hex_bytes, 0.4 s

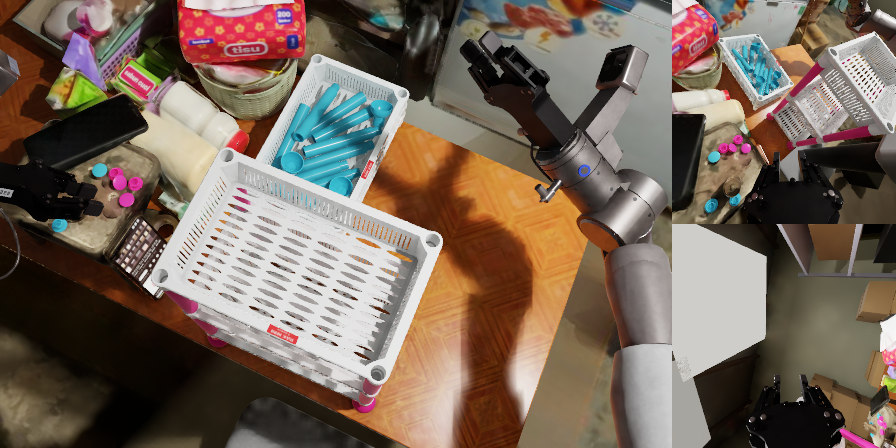R 154 577 405, -69 -48 54, -33 87 37, 29. L -299 719 290, 73 68 7, 45 -41 -79, 27. Camera 1018, 0 94 34, 100 0 0

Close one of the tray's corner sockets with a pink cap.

80080080080080080093E7D55BF9AAA1D54E9579C3
